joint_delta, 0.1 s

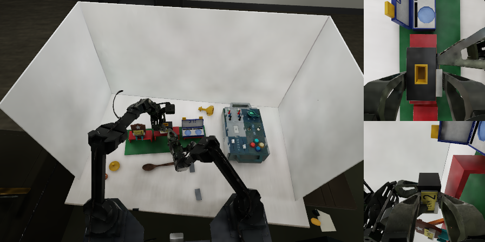R joints 49 46 28 38 -78 79, 427 20 111, 97 22 0, 0 -1 -100, 28. L joints -20 33 -8 -23 59 80, 457 49 125, 0 -35 -94, -100 -1 1, 51. Camera -167 -8 1059, 57 -4 -82, -6 -100 1

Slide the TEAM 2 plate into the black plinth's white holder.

R498500502497499502514 L500501495501504501458
